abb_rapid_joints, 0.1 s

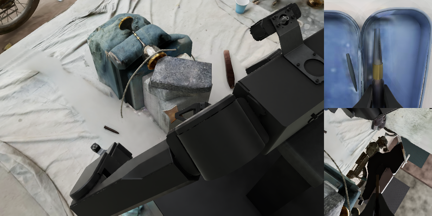R joints -27 10 90 -131 56 60 57, 203 119 382, 67 66 -34, -12 54 83, 3. L joints 23 -39 -74 69 97 39 -18, 313 324 18, 17 5 -98, 35 -94 2, 12. Camera -128 414 1155, 42 -30 -86, -58 -82 0
T_ROB_R: MoveAbsJ [-27.4,10.1,89.8,-130.6,55.6,60.3,57.5], vmax, fine, tool0;
T_ROB_R: g_MoveTo 3.0;
T_ROB_L: MoveAbsJ [23.0,-39.2,-73.9,68.9,97.1,38.9,-18.0], vmax, fine, tool0;
T_ROB_L: g_MoveTo 12.2;

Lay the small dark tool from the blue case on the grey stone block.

T_ROB_R: g_MoveTo 0.0;
T_ROB_L: MoveAbsJ [23.0,-39.2,-73.9,68.9,97.1,38.9,-17.9], vmax, fine, tool0;
T_ROB_L: g_MoveTo 0.0;
